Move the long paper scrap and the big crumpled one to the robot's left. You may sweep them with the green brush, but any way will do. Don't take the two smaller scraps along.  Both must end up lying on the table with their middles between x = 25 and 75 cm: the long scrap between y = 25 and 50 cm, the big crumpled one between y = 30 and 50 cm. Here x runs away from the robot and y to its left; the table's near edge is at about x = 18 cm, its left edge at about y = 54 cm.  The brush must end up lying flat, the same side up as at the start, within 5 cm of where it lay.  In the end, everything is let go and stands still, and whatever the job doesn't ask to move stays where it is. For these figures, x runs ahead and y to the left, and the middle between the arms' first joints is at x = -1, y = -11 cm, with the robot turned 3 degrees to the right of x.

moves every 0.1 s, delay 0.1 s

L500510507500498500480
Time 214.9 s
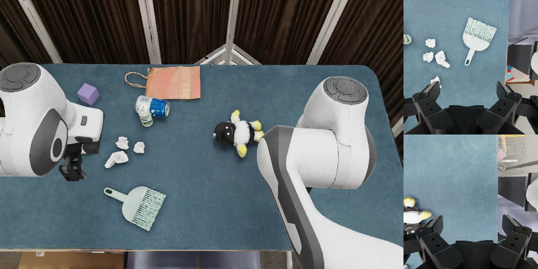C563 R560696321500600496495496400085e552610206 L433693329503600503498503400085e427610209

L500521514500495500480
L499540527499491500484
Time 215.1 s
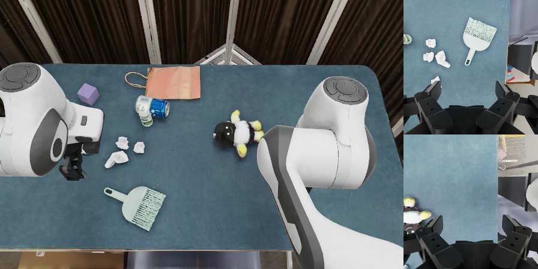C563 R560696321500600496495496400085e552610206 L433694330503600503499504400072e427610210

L499557536498488501493
L499570544497485501500
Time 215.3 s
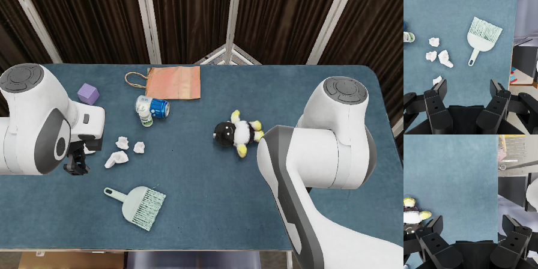C563 R560696321500600496495496400085e552610206 L433697333503600505503504400065e427608213

L499576548496484501500
L499578550496483501500
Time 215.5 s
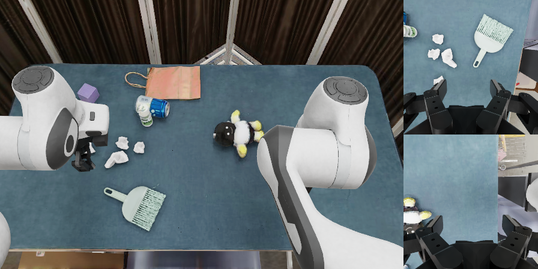C563 R560696321500600496495496400085e552610206 L433706339502600505510505401066e428605223

L500578552496483500500
L500577552497483500500
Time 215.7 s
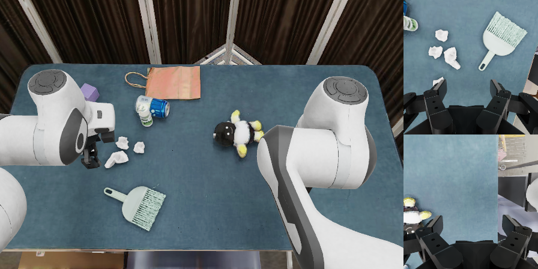C563 R560696321500600496495496400085e552610206 L433717345501600504518504402066e429602236

L501578551497483500500
L501577542497484500500
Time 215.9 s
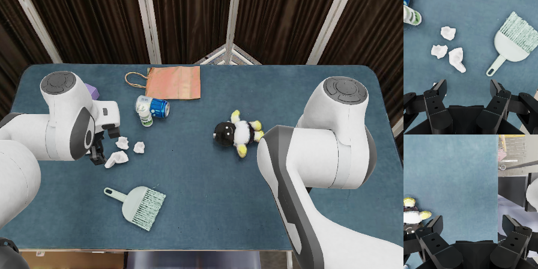C563 R560696321500600496495496400085e552610206 L432730353501600503528503404066e429603253

L501576534497485501500
L500564524498488501500
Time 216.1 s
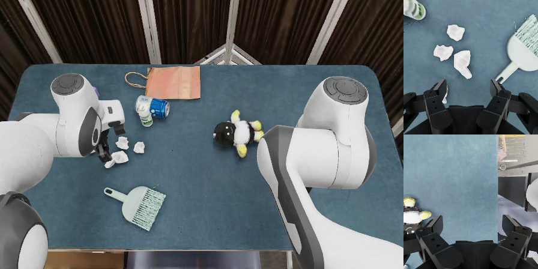C563 R560696321500600496495496400085e552610206 L432738357501600502533502406066e429604263

L500551516499490501500
L500531511499494501500
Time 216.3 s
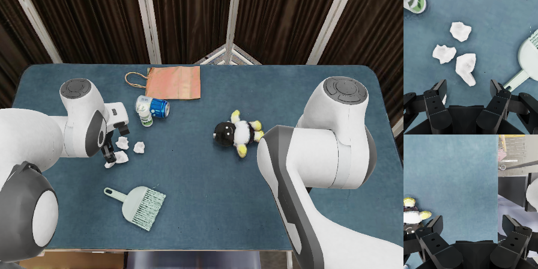C563 R560696321500600496495496400085e552610206 L433749360501600501540501408066e429607275

L500516507500496501500
L499506506
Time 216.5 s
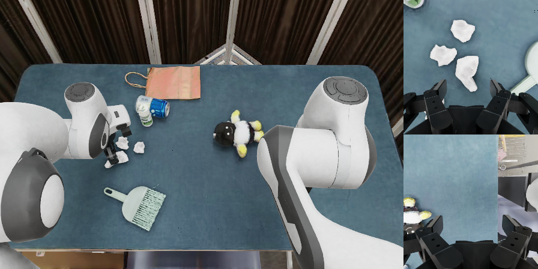C563 R560696321500600496495496400085e552610206 L433752360501600500541500409066e429609278

L499503505
L499503503
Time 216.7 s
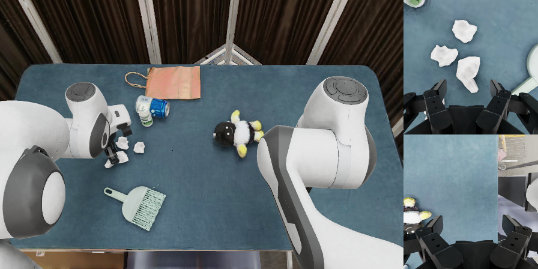C563 R560696321500600496495496400085e552610206 L433753361501600501542500409066e429609279

L499503502
L499504502
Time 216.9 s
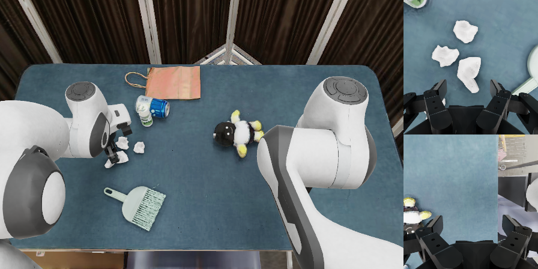C563 R560696321500600496495496400085e552610206 L433752361501600501542500409066e429609279

L499504502
L499504502
L499504502
L499504502
L499504501
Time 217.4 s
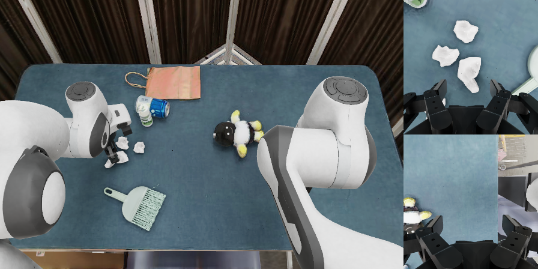C563 R560696321500600496495496400085e552610206 L433752362500600501542501409066e429609279

L500504501
L500503501
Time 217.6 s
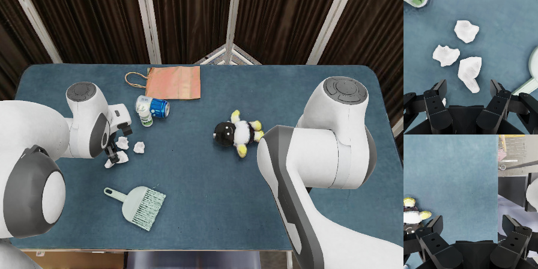C563 R560696321500600496495496400085e552610206 L432753362500600501543501410066e429609279

L500502501
hold
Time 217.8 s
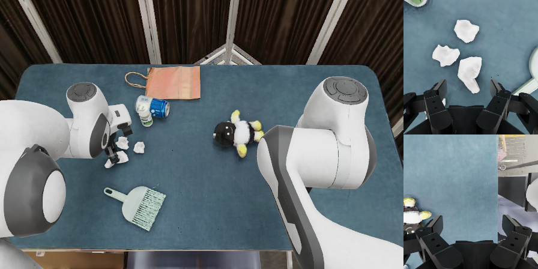C563 R560696321500600496495496400085e552610206 L432753362500600501543501410066e429610279

hold
L498512502500503500500
L495522502500505500500
L495534502500505499500
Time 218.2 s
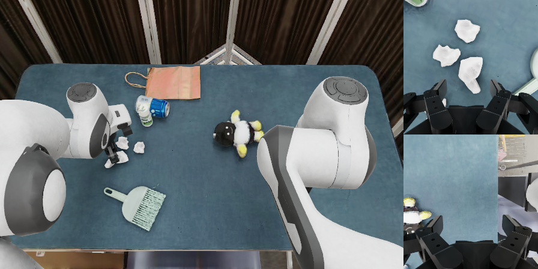C563 R560696321500600496495496400085e552610206 L432755362500600502542502409066e429610281

L496541502499506499500
L497537502499505499500
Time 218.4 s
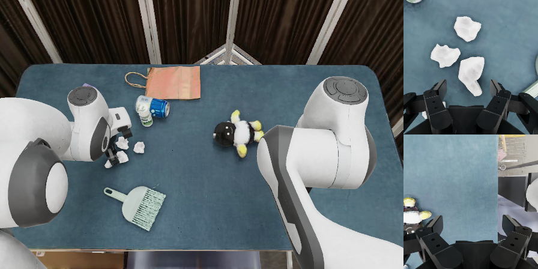C563 R560696321500600496495496400085e552610206 L431758362500600502542502409066e429612284

L498531502499504500500
L499518503500504500460
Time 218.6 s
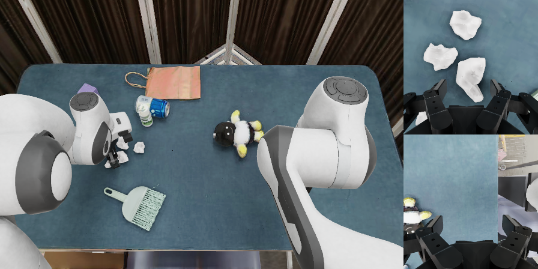C563 R560696321500600496495496400085e552610206 L431764362500600501541501409066e428614288

L499508503500503500460
L498501503500503500460
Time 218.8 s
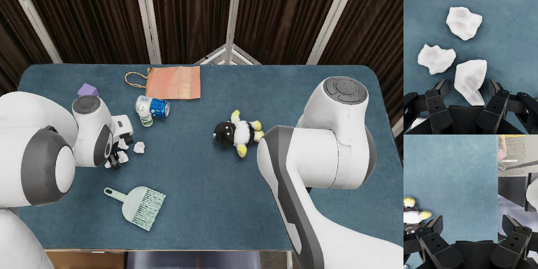C563 R560696321500600496495496400085e552610206 L431768362500600501540501408053e428616291

L498498502500503500460
L499499499500503500460
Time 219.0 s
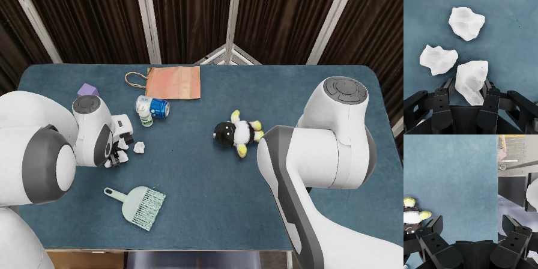C563 R560696321500600496495496400085e552610206 L431768363500600501540501408039e428617292

L499500497499503500466
L499501497499503500469
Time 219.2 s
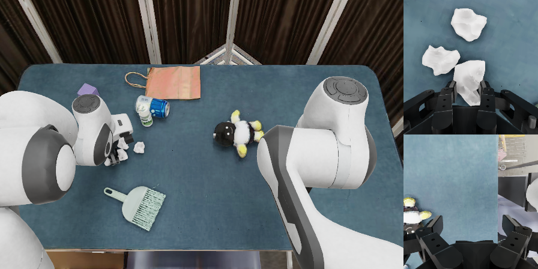C563 R560696321500600496495496400085e552610206 L431768363500600502540501408031e428617292

L499501497499503500469
L499501497499503500469
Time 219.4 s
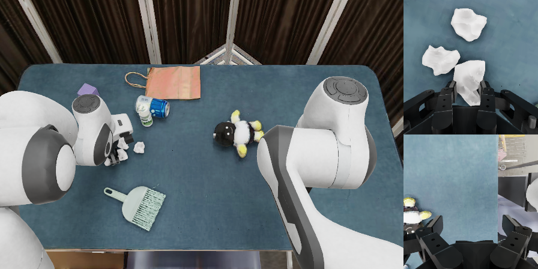C563 R560696321500600496495496400085e552610206 L431768363500600502540501408031e428617292

L499501497499503500490
L499501497499503500490
L499501497
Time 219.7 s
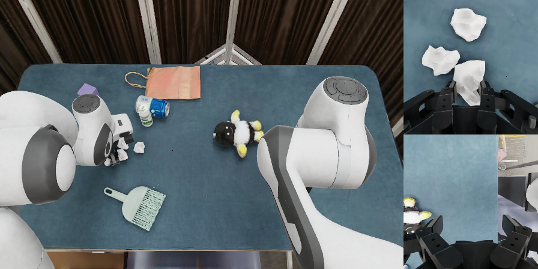C563 R560696321500600496495496400085e552610206 L431768363500600502540501408031e428617292

L499501497
L499501497
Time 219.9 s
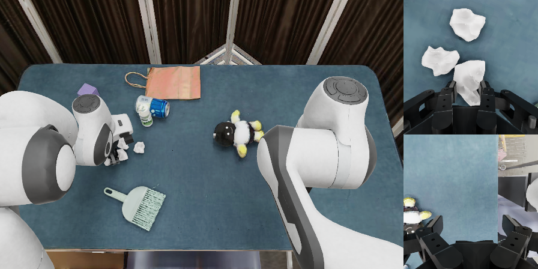C563 R560696321500600496495496400085e552610206 L431768363500600502538501408031e428617292

L499501497
L499501497
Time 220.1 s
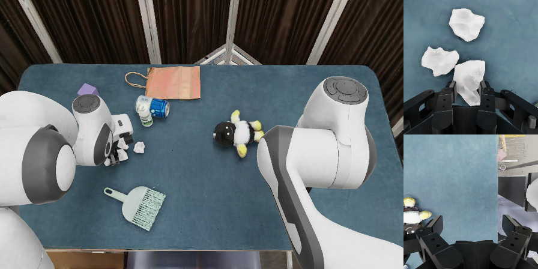C563 R560696321500600496495496400085e552610206 L431768363500600502538501407031e428617292

L499492497
L499483497
L498466497
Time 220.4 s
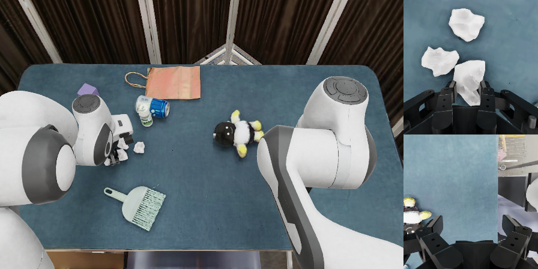C563 R560696321500600496495496400085e552610206 L431768363500600501537501407031e428616291

L497449498
L475449500
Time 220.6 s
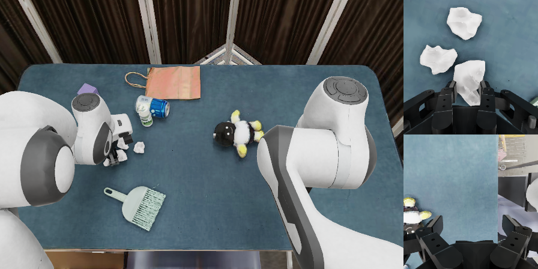C563 R560696321500600496495496400085e552610206 L431764362500600499537499407031e428615289

L453456499
L433470496
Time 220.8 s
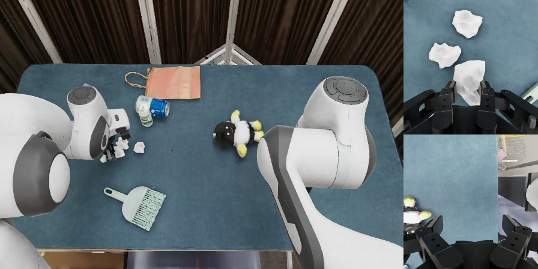C563 R560696321500600496495496400085e552610206 L428759363500600500537500407031e428613285

L423483493
L422491492
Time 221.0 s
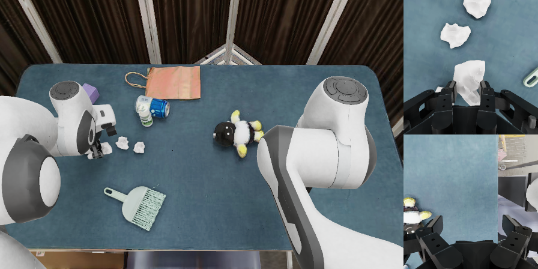C563 R560696321500600496495496400085e552610206 L414755363499600500537501407031e424611282

L426493494
L431498498
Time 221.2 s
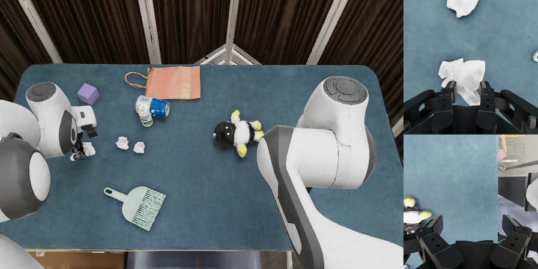C563 R560696321500600496495496400085e552610206 L401755361499600500537500407031e421611281

L434503502
L453519505
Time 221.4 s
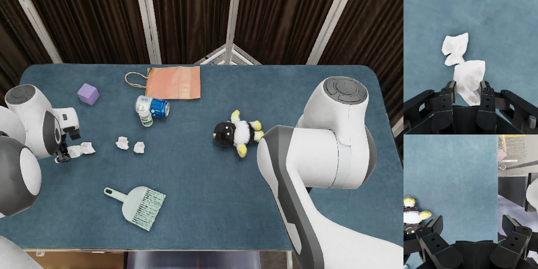C563 R560696321500600496495496400085e552610206 L393754360499600500537501407031e419611281

L470533507
L488536509
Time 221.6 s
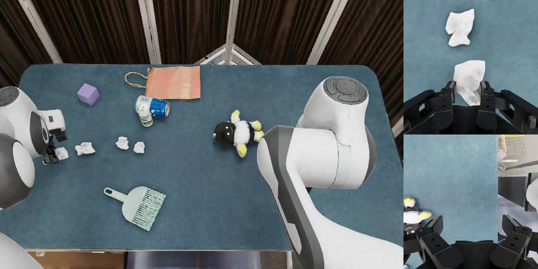C563 R560696321500600496495496400085e552610206 L385757359500600500538500407031e416613283

L498533511
L501522512502499500534
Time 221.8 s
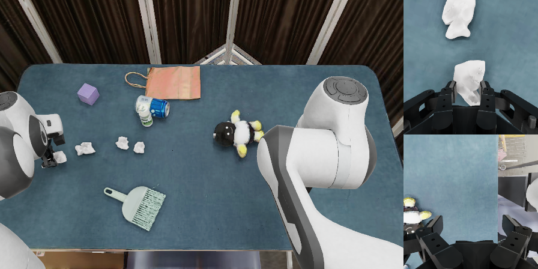C563 R560696321500600496495496400085e552610206 L383764358500600498537498407031e414616288

L501513513503499500534
L500503513504499500534
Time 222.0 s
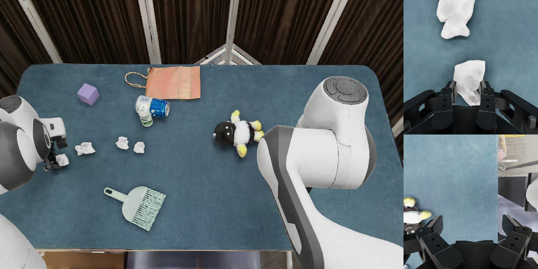C563 R560696321500600496495496400085e552610206 L383768358500600498537498407040e413618291

L500498512504499500526
L501497512503499500518
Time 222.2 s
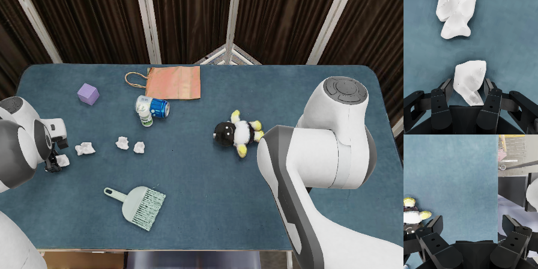C563 R560696321500600496495496400085e552610206 L383768358500600498537498407053e413619292

L501497511503499500509
L501497510503499499500
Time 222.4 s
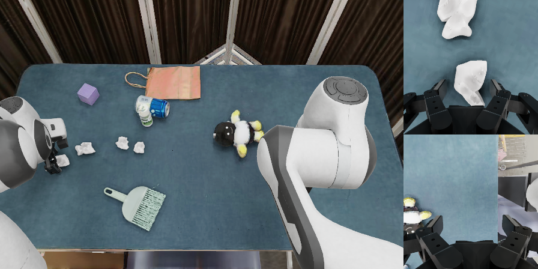C563 R560696321500600496495496400085e552610206 L382768359500600498537499407066e413619292

L501497510503499499500
L501497509
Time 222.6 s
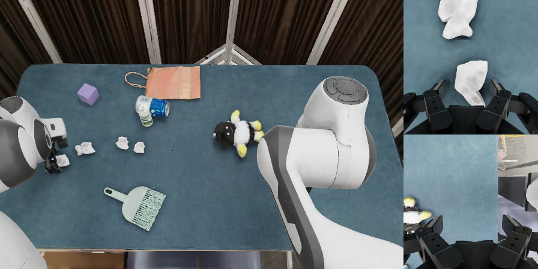C563 R560696321500600496495496400085e552610206 L383768359500600499537499407066e413619292

L501497509
L501497509
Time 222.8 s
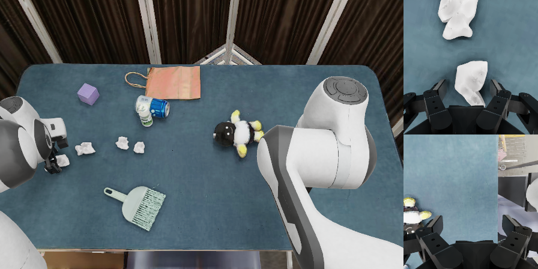C563 R560696321500600496495496400085e552610206 L383768359500600499537499407066e413619292

L501497509
L500497509
L500498508
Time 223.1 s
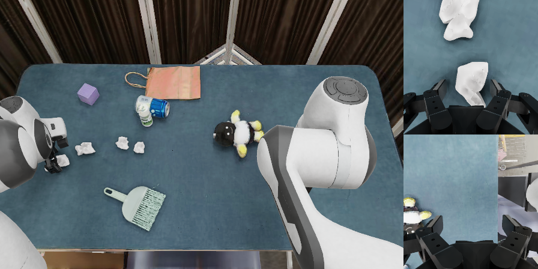C563 R560696321500600496495496400085e552610206 L383768359501600499537499407066e413619292

L499499505
L499499503
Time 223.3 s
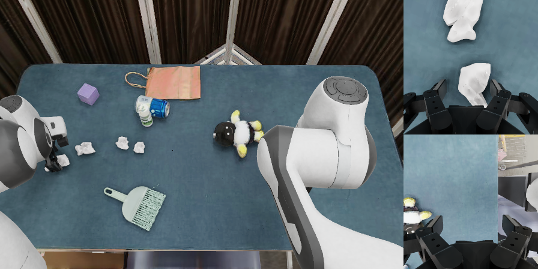C563 R560696321500600496495496400085e552610206 L383767360501600500538500407066e413619292

L499499503
L499499503
L500499503
L500499503
L500500503
L499500503
L499500503
L499499503
L499499503
L499499503
L500499503
L500488503
L500477502
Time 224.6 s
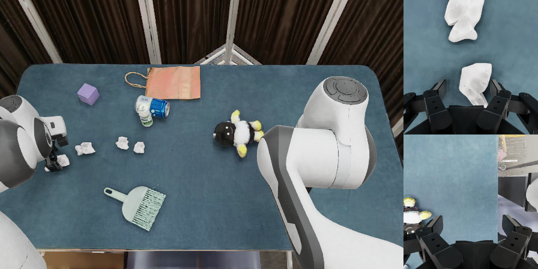C563 R560696321500600496495496400085e552610206 L383767361501600500538500407066e413619292

L506459504501504500500
L513443504500507500500
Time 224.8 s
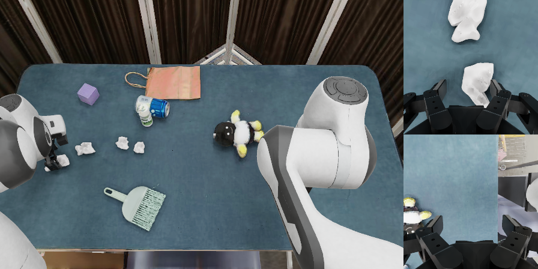C563 R560696321500600496495496400085e552610206 L383765362501600502537501407066e413617290

L534447510499515500500
L552458516499521501500
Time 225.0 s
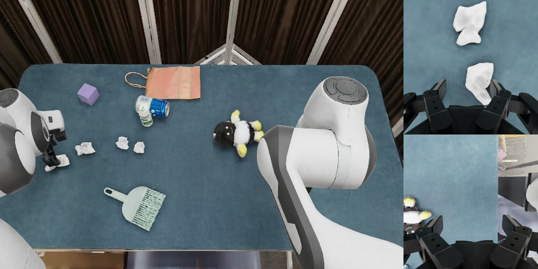C563 R560696321500600496495496400085e552610206 L385757364501600502532502405066e415615287

L561478518499524501500
L562495517498523501500
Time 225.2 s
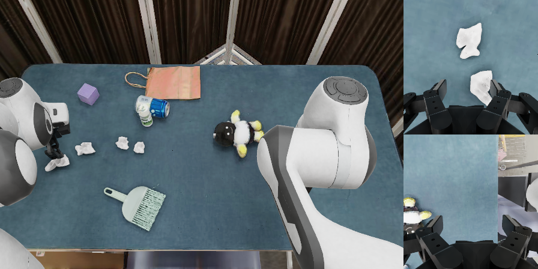C563 R560696321500600496495496400085e552610206 L391753367501600503524502403066e417613284

L546505511497519501500
L530508507497514502500
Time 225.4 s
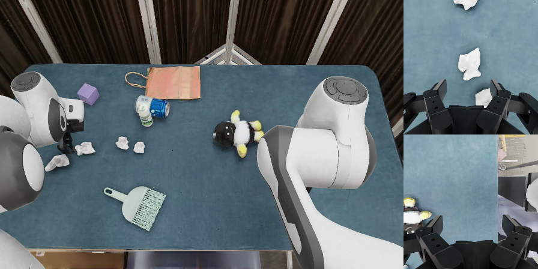C563 R560696321500600496495496400085e552610206 L402752371502600503512503401066e420613285

L512506503498509502500
L501504501498505502500
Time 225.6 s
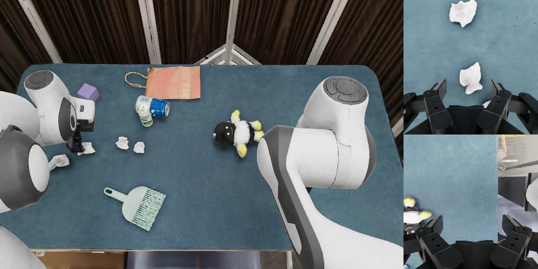C563 R560696321500600496495496400085e552610206 L408753372502600502505502400066e421613286

L496501500498503502500
L496499500
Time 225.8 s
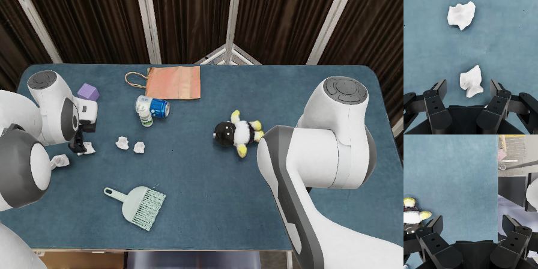C563 R560696321500600496495496400085e552610206 L408754372502600502503502400066e421614287

L496498500
L496498499
